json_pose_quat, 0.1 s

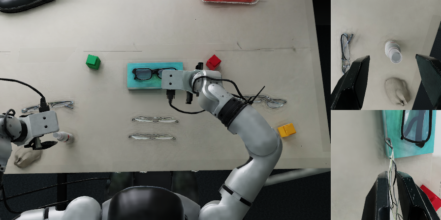R 349 -87 82, 19 20 -96, 98 -3 19, 9. L 196 269 140, 9 -33 -94, -96 -28 0, 53. Camera 128 -21 861, 18 -1 -98, 3 -100 1
{"right": {"position": [0.349, -0.087, 0.082], "rotation": [0.005, -0.705, -0.696, -0.138], "gripper": 0.009}, "left": {"position": [0.196, 0.269, 0.140], "rotation": [0.106, 0.788, -0.591, 0.139], "gripper": 0.053}}

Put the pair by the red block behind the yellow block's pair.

{"right": {"position": [0.334, -0.049, 0.081], "rotation": [-0.002, -0.706, -0.694, -0.139], "gripper": 0.000}, "left": {"rotation": [0.105, 0.788, -0.590, 0.140]}}
